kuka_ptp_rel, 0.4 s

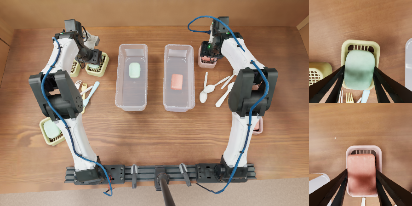R joints 2 137 111 -40 3 8, 559 -253 47, 41 -5 -91, -13 -99 -1, 56. L joints 7 138 115 -52 6 19, 523 311 48, 28 -7 -96, -19 -98 1, 59. Camera 63 26 786, 30 -1 -95, -1 -100 0

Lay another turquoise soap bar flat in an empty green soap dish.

R: PTP_REL {A1 -0.01, A2 0.03, A3 0.08, A4 -0.05, A5 -0.01, A6 0.04}
R: GRIP(42.9)
L: PTP_REL {A1 -0.09, A2 -0.03, A3 -0.09, A4 0.08, A5 -0.08, A6 -0.15}
L: GRIP(42.6)
